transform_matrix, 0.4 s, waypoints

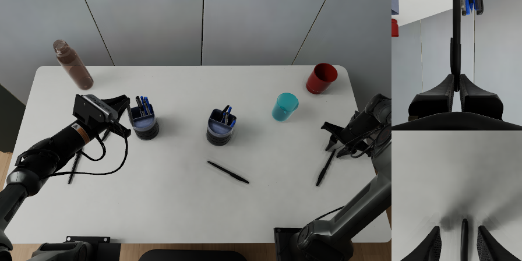R 289 -481 18, -20 17 -97, -62 -79 -1, 34. L 363 165 257, 75 -59 -30, 62 79 0, 7. Camera 11 -8 863, 40 -1 -92, -3 -100 0
right matrix: 0.763 -0.615 -0.199 0.289 -0.592 -0.788 0.170 -0.481 -0.261 -0.012 -0.965 0.018; gripper: 0.034
left matrix: -0.239 0.618 0.749 0.363 0.187 0.786 -0.589 0.165 -0.953 -0.001 -0.304 0.257; gripper: 0.007

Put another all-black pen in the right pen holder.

right matrix: 0.772 -0.603 -0.200 0.288 -0.584 -0.798 0.149 -0.485 -0.249 0.002 -0.968 0.016
left matrix: -0.216 0.618 0.756 0.366 0.176 0.786 -0.592 0.165 -0.960 0.006 -0.278 0.266; gripper: 0.000
